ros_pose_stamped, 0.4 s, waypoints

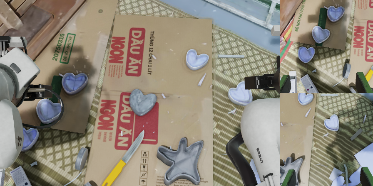R 350 -287 390, 47 -1 -88, 2 -100 2, 91. L 342 286 376, 45 0 -89, 1 -100 0, 91. Camera -108 29 1202, 48 -1 -88, -3 -100 0
right_pose: {position: {x: 0.3505, y: -0.2871, z: 0.3901}, orientation: {x: 0.970, y: 0.011, z: 0.244, w: 0.007}}
right_gripper: {position: 0.0908}
left_pose: {position: {x: 0.3423, y: 0.2860, z: 0.3762}, orientation: {x: -0.973, y: -0.006, z: -0.231, w: 0.001}}
left_gripper: {position: 0.0908}

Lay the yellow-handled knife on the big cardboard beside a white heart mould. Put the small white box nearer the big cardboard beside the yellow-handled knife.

right_pose: {position: {x: 0.3392, y: -0.2380, z: 0.3609}, orientation: {x: 0.976, y: -0.029, z: 0.216, w: 0.007}}
left_pose: {position: {x: 0.3281, y: 0.3053, z: 0.3185}, orientation: {x: -0.984, y: -0.068, z: -0.164, w: -0.005}}
